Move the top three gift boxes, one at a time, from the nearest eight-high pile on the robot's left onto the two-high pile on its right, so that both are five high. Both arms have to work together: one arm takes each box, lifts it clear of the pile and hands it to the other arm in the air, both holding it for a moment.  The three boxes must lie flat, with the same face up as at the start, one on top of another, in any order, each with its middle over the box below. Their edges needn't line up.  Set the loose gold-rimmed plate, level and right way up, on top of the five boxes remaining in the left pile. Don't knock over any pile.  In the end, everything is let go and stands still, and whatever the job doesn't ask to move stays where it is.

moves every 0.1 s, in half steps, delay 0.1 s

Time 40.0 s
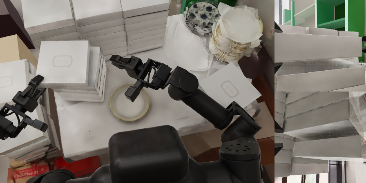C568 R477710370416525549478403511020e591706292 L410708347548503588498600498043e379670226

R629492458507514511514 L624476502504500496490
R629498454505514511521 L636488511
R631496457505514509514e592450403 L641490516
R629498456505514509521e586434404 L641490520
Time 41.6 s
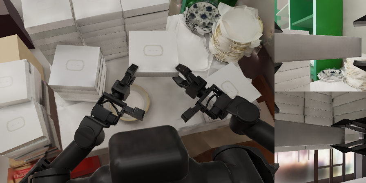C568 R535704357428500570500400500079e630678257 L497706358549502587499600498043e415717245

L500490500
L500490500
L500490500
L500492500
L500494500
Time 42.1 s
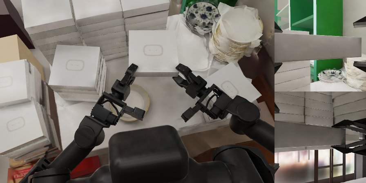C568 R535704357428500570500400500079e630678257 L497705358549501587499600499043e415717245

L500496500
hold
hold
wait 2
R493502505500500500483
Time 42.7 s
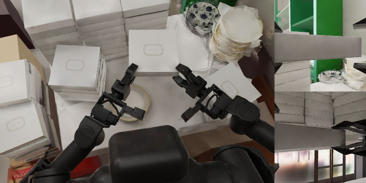C568 R535704357428500570500400500079e630679258 L497705358549501587499600499043e415717245

R485502513500500500483
R487498511500500502460
R491496505502500502460
R498500502500500500467
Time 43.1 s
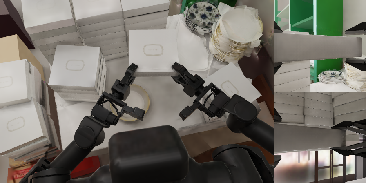C568 R533704359428500570500400500049e629681259 L497704358548501588500600500042e415717245

R498500500500500500482 L502500500500500500482
R498500500500498500481 L502502500500500500482
R498500500500498500481 L502502500500500500482
hold
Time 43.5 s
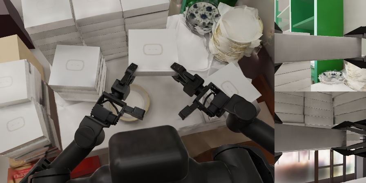C568 R533704359428500570500400500042e629682259 L497704359548500588500600500041e416717245

hold
hold
L500500498500500500540
L500500498500500500540
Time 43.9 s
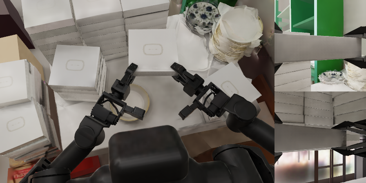C568 R533705359428500570500400500043e629681259 L497704359548500588500600500045e415717245

R516498498500500500479 L492502483498500500531
R536492502502502500480 L481508468498500500512
R569494495502502500480 L463522448491502505500
R594496489502504500490 L452536435485504511500
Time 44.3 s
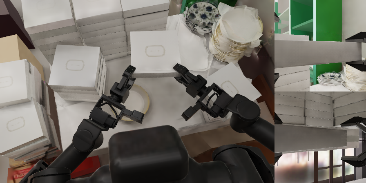C568 R537705358428500569500400501043e630677257 L495703354549500587500600500080e412715242

R605502474500508498490 L448556439476506520492
R609504458500512498490 L451574447467510527492
R612502447500516500490 L454582455465512531488
R612498447500520500490 L454582459465514531493
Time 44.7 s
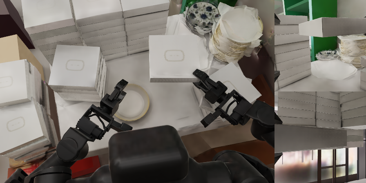C568 R557705351431501572500400500043e632670243 L486715342553522582486597483073e399705235

R610496444500520500490 L454584459463514531490
R608494442502518500490 L452582461463512533493e463458506
R608496442502518500490 L453580463463512531489e475468510
R608496442500518500490 L451580463463512531492
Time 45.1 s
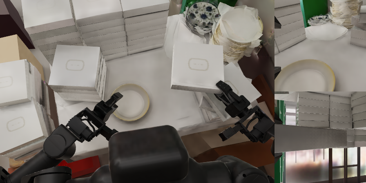C568 R577705339439500580500400500043e626667223 L479732333553554566463584461061e390695236

R606500444500518500490 L449580465465514531489
R604502446502516498490 L453580465465514531492
R592520459502512498490 L462578474469510527492
R581534474500510500490 L475570484476508520495
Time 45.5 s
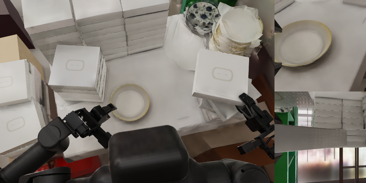C568 R597706328448500585500400500043e622663212 L470748326544578544443562447049e388693240

R568546487 L496562498485504511500
R557550496 L509554511493500505500
R540538500e510524525 L511540511
R528524501e504520517 L507528507
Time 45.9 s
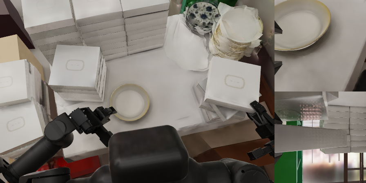C568 R609716324450501587500400501043e623664215 L470759326540584536437554444045e392697244

R514506503 L500516504
R506498505 L498508500
R502494504 L496504498
R502494502 L496504498
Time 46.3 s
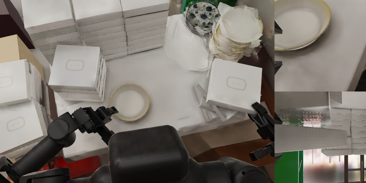C568 R611719324450501587500400501043e623666216 L471761327540584536437554443045e393699245

R504494502 L496504498
R504496502 L496504498
R502496502 L496504498
L496502500
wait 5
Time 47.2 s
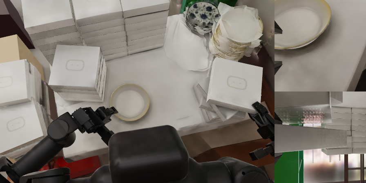C568 R612718325451500587500400501043e623667217 L471761327539585536437553443045e393700245

hold
R500514500 L504510502
R500526500 L507518507
R498542500 L517526512500502500493
R498546500 L519530514500502498493
R498534500 L519528514500500498490
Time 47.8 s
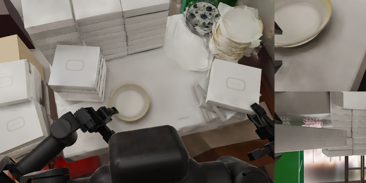C568 R612723325451500587500400500043e624669218 L472766328539585535437552443042e395701246

R498520500 L515526512500500500493
R498510500500498500528 L515518510502502500493
R498506498500498500528 L511512507
R498506498498500498522 L510504505500500498468
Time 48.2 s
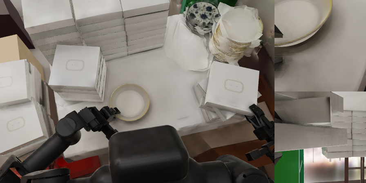C568 R612725325451499587501400499055e624671220 L474771330539585535437552443032e398704247

R498510496496500498506 L506500503500500498469
R498510496 L506498503500500498481
R501512494 L498504498
R500510496 L498504498
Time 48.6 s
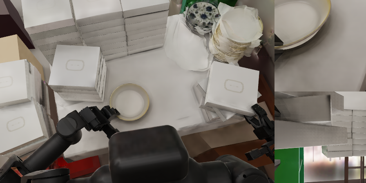C568 R612725325451499587500400499069e624671220 L475770331540584536437554443005e399705248

R498506498 L498504498
R498504498 L498504498
L498504498
L498504498
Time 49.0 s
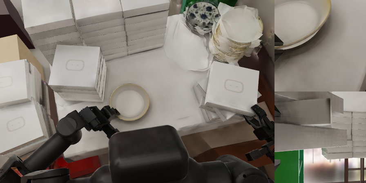C568 R612726325451500587500400500069e624670220 L475770331540584536437554443005e399705248

L498504498
L498504498
L498504498
L498504498
L498504498
R505500492 L498492498
R510500485 L498482498502500500496
R521500468 L498450500504500498496
R528498457 L500422502504500496497
R533500451 L505388511507502495497
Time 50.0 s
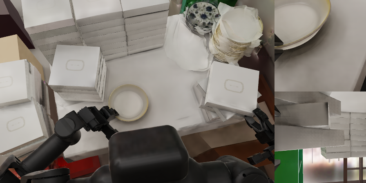C568 R613727320450500587500400500069e624669218 L474766329539585535437552442005e397703247

R535498451 L505374509507502495497
R528500463 L505364513508500497497
R521500474 L503364512508500497497
R511498489 L505364511508502497497
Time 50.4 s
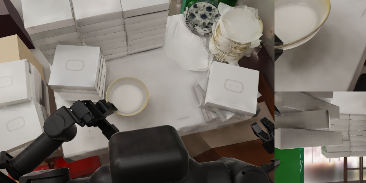C568 R619727311450500587500400500069e623667216 L474743329540584535438554442005e393699248

R506498497 L501364512506502499497e500494524
R502496500 L497366514506502497497e501496528
R502496500 L492370519509500495497
R502496502 L463392531508500497497
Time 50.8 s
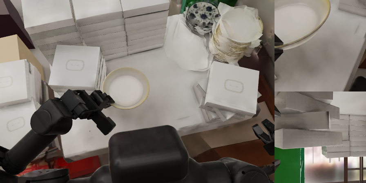C568 R619727310451501587500400501069e623666216 L472720330541584535438554443005e391696252

R502498502 L442412541508500499497
L411446552508498501497
L398468554506498501497
L388488557
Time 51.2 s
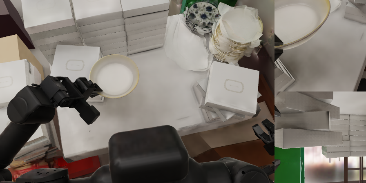C568 R619727310451500587500400500069e623666215 L460707337542583536438555444005e386688255

L390494558
L390496558
L390494558
L396494556e503496528
